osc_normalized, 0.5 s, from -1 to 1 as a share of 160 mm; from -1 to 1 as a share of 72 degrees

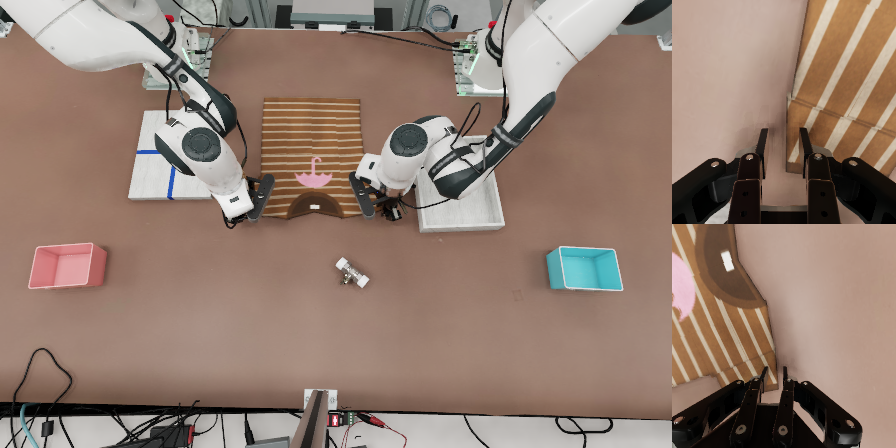R 501 -225 25, 0 1 -100, 95 -30 0, 27. L 486 160 22, 1 -1 -100, -93 -37 -1, 28. Camera 837 30 933, -31 0 -95, -2 100 0

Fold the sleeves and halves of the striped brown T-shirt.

[-0.075, -0.065, 0.175, -0.004, -0.003, -0.380, 0.37, -0.078, 0.064, 0.167, -0.002, 0.001, 0.392, 0.37]
